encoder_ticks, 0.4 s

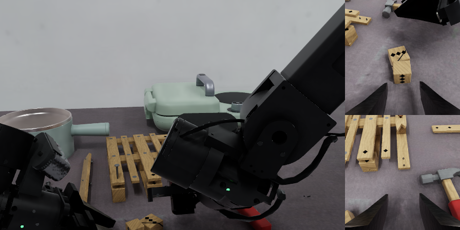R joints 74 93 41 -13 52 60, 211 -44 49, 82 4 -57, 4 -100 -1, 36. L joints -35 67 3 28 29 19, 164 89 28, 31 -80 -51, -93 -36 1, 36. Camera -227 59 315, 94 -13 -30, -13 -99 0
2893,3111,2514,1904,2639,2732,36,1646,2809,2086,2367,2378,2263,36

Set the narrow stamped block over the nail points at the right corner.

2893,3111,2514,1904,2639,2732,36,1641,2809,2087,2375,2367,2260,37
